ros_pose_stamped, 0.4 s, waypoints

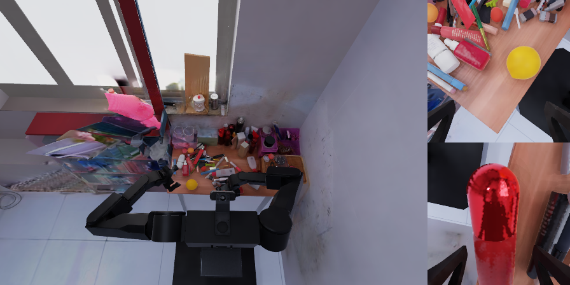R 308 -87 34, 0 1 -100, 97 26 1, 70. L 340 263 135, 33 -47 -82, -82 -58 0, 98. Camera -155 45 1352, 53 -1 -85, 2 -100 2
right_pose: {position: {x: 0.3080, y: -0.0871, z: 0.0338}, orientation: {x: -0.610, y: -0.793, z: -0.004, w: 0.001}}
right_gripper: {position: 0.0702}
left_pose: {position: {x: 0.3402, y: 0.2626, z: 0.1352}, orientation: {x: 0.847, y: -0.438, z: 0.267, w: 0.141}}
left_gripper: {position: 0.0980}

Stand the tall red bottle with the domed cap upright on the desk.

right_pose: {position: {x: 0.3043, y: -0.0876, z: 0.0215}, orientation: {x: -0.608, y: -0.794, z: -0.001, w: 0.003}}
left_pose: {position: {x: 0.3401, y: 0.2625, z: 0.1351}, orientation: {x: 0.846, y: -0.439, z: 0.267, w: 0.141}}
left_gripper: {position: 0.0990}
